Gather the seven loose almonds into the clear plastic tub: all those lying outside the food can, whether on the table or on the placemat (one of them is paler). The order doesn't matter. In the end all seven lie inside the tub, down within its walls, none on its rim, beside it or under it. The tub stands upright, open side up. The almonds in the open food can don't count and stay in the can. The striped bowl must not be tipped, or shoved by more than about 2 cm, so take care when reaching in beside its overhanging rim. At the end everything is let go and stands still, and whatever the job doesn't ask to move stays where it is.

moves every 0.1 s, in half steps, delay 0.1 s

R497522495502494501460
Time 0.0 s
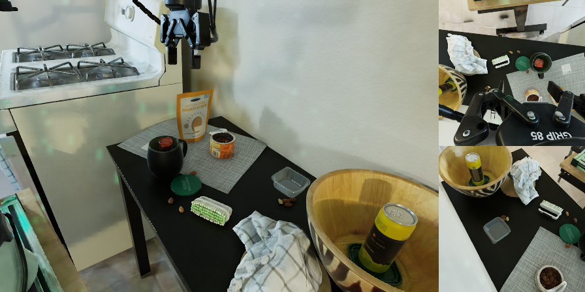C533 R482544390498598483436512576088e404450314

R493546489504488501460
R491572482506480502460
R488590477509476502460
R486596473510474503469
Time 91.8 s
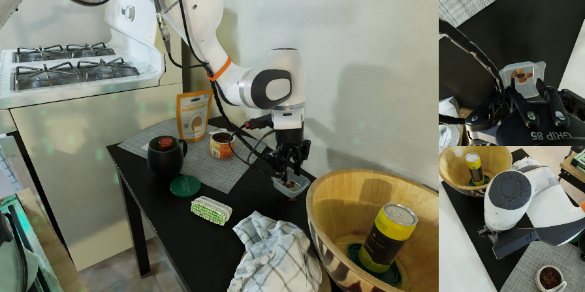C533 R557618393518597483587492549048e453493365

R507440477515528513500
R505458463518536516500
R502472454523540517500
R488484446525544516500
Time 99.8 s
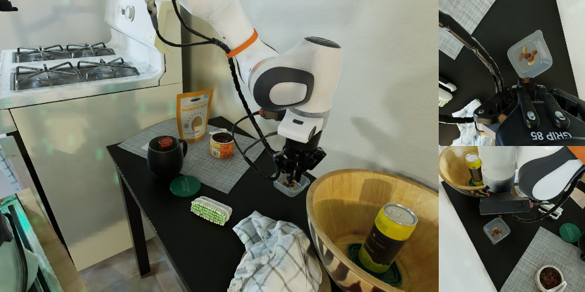C533 R553610381506600506598493516020e454480352

R508488546463464487490
R518490544463466487490
R524500536468470488490
R528508526468476491490
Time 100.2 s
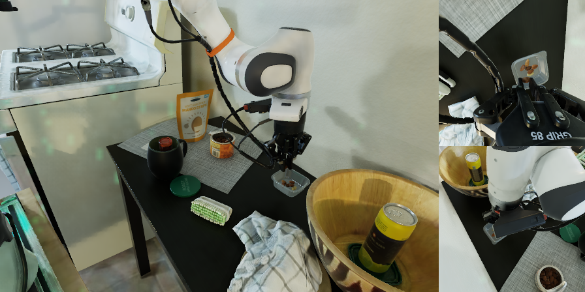C533 R550608390511599495592491537020e449481358

R531526513471482494490
R534538503475486495490
R532534496480492496490
R533536489483496496490
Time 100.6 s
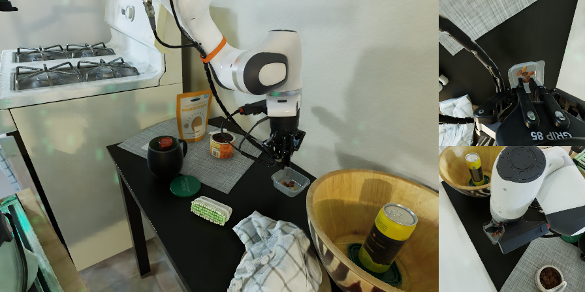C533 R551611394515598489588492547020e449484362

R532534487485498496490
R532530487488498495490
R532522490490500497490
R532520493491500495490
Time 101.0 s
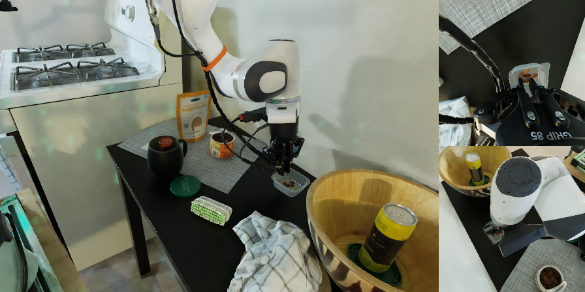C533 R551615393515598486587494548020e450488364

R534520494491500495490
R532522493493500496490
R532520493494500495490
R531522495494500495490
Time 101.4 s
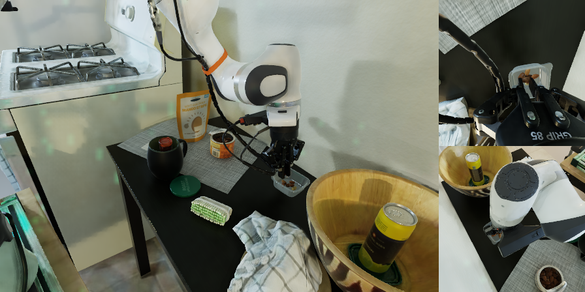C533 R552617393515598485587494548020e451490364

R529522496494500495490
R528520498494500495490
R527516499495500496490
R528512500495500496490
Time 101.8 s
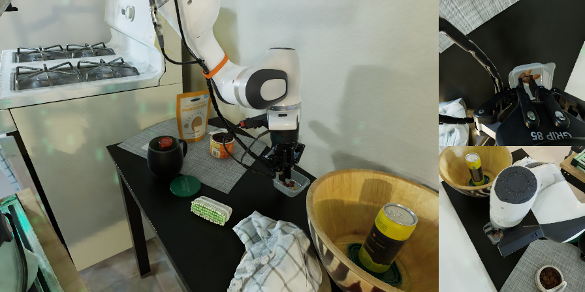C533 R552619392515598484587495549020e451491365

R527508502
R526506501
R524508502
R523508501
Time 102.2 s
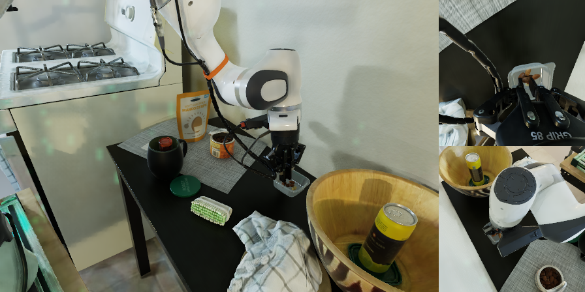C533 R553620392515598484587494549020e452491365

R523508501
R523508501
R523508501
R523508501
R521508500
R517506499
R510504498
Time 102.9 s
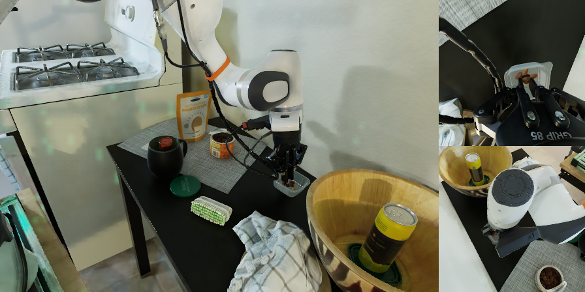C533 R555620392516597484587494549020e452493365

hold
hold
R496496499
R494496498
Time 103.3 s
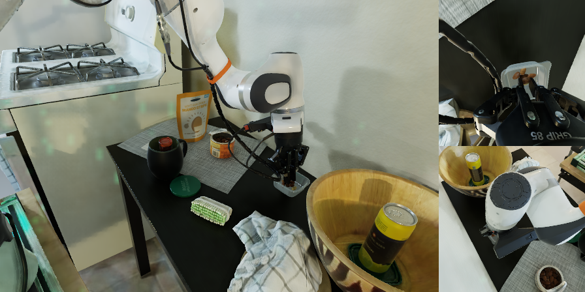C533 R557621392517597483587493549020e453494366

R493496499
R493496499
R493496499
R493496499
R493496499
R493496499
R493496499
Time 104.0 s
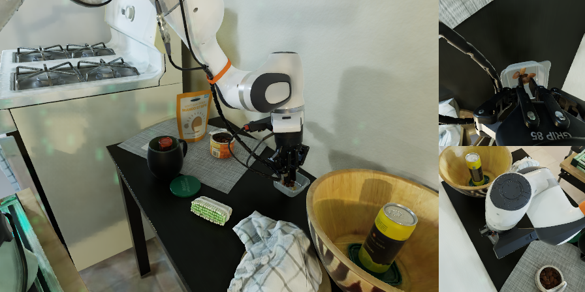C533 R557621392517597483587493549020e453494366

R494496500
R494496500
R494496500
R496496499500500500514
